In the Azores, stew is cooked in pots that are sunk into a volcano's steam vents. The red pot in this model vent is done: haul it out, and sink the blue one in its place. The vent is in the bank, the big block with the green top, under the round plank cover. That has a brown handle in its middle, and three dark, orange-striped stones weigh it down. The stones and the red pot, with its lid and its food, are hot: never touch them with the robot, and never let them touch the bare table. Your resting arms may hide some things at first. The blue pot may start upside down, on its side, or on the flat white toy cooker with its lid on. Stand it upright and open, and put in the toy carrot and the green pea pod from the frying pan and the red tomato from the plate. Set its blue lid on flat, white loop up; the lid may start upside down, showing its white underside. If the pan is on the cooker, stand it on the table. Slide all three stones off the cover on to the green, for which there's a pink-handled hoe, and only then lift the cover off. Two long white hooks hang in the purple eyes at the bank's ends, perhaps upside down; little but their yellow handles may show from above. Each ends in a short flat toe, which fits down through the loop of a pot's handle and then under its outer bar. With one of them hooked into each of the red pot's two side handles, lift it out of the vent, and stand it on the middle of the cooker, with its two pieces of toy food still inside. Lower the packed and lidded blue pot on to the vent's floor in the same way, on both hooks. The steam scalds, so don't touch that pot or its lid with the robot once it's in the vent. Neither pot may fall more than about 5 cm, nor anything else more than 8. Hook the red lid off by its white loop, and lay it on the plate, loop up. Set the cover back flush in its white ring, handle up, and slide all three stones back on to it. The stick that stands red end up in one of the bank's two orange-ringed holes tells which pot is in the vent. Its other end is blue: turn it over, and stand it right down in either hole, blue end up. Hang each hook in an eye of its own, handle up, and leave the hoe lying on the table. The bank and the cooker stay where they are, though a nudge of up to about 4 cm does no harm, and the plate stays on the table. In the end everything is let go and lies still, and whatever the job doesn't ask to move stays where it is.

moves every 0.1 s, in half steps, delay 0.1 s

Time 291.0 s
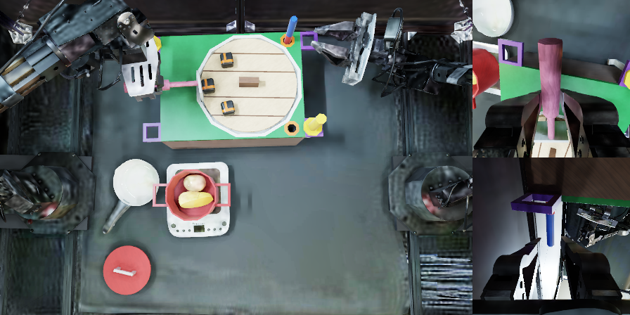C584 R540668332405484526474499403023 L458669306499598481515481403015

L526498496
L506474496
L495452492
L484426495502510494490
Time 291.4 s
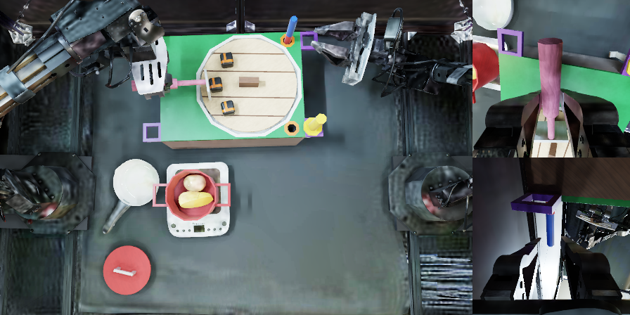C584 R540668332405484526474499403023 L461668306498598480514481403015

L476408500503520490490
L458412507503538482490
L443428512502554478490
L435446515500562476490
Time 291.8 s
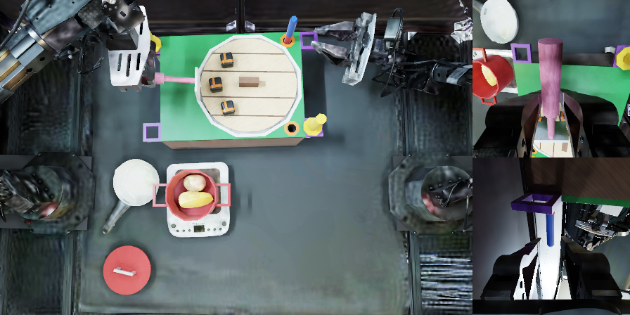C584 R540668332405484526474499403023 L457658305499598480501480402015

L431458515498564476490
L431476511494564476490
L430488509492564478490
L432506509491564481490
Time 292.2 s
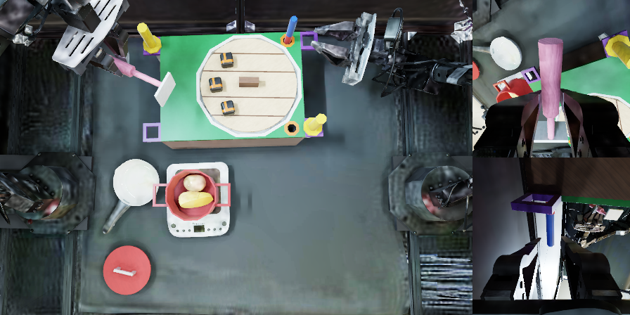C584 R540668332405484526474499403023 L444650308506597476453482414015

L432516507489566481490
L432538509485564483490
L432552509485564485490
L450590508487546491490
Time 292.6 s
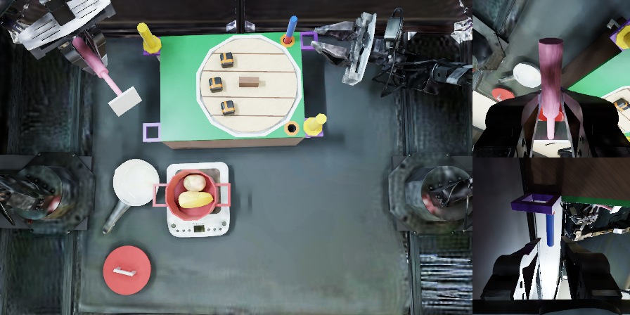C584 R540668332405484526474499403023 L432654309505594467419484443015

L468622506490530495490
L486642505494514498490
L496646502
L500640502
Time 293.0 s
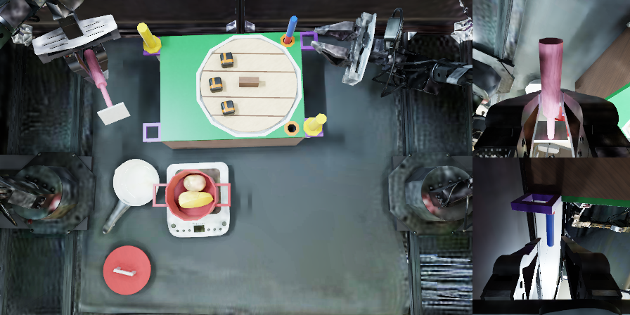C584 R540668332405484526474499403023 L426674310502592461410485460015

L502632500
L502614500
L500600500
L502586498
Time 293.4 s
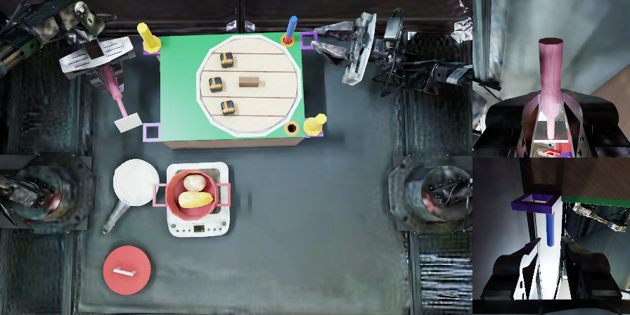C584 R540669332405484526474499403023 L426695310502592461410485460015

L502578500
L500550498
L502524498
L502510496
